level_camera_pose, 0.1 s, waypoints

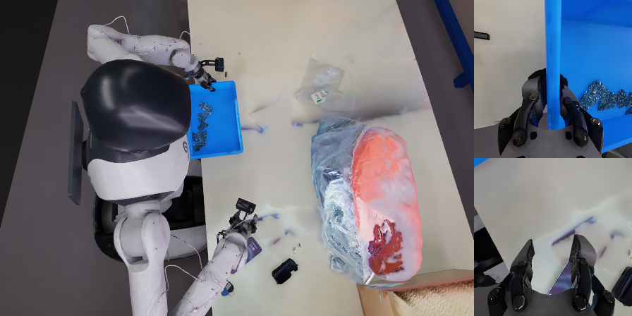R 40 1233 151, 25 74 62, 93 0 -37, 60. L -116 1317 773, 50 84 -19, 11 -28 -95, 7. Camera 1368, 0 95 30, 100 0 0
R510808288525574562593500463060 L471829443550584481511472405007

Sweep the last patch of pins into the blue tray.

L483829431551584482513472405000
